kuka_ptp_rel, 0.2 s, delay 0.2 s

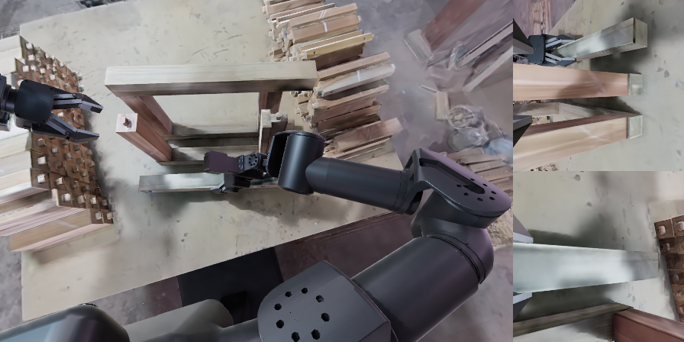R joints -41 -76 68 -132 -45 29 22, 316 -130 69, 15 67 -72, 97 -23 -1, 45. L joints 63 136 59 -93 -114 -10 59, 469 79 266, -16 -69 -71, 97 -23 0, 60. Camera 149 -201 725, 24 -8 -97, -27 -96 1

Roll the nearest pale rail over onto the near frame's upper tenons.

R: PTP_REL {A1 0.45, A2 -5.37, A3 -0.35, A4 -5.63, A5 3.66, A6 -3.10, A7 -4.24}
R: GRIP(0.0)
L: GRIP(60.5)
